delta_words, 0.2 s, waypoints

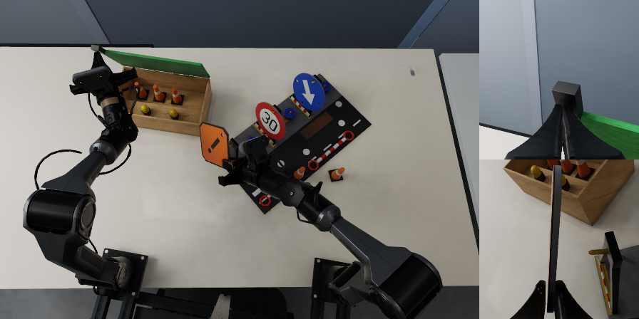R -21 801 245, -69 57 45, 72 50 48, 5. L -352 709 496, -32 -1 95, 95 0 32, 0. Camera 970, 1 95 30, 100 -1 0

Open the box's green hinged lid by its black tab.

R right 4 down 28 near 13 ccw 5 tipright 3 close 5 L right 6 up 8 away 32 tipaway 2 cw 2 tipleft 1
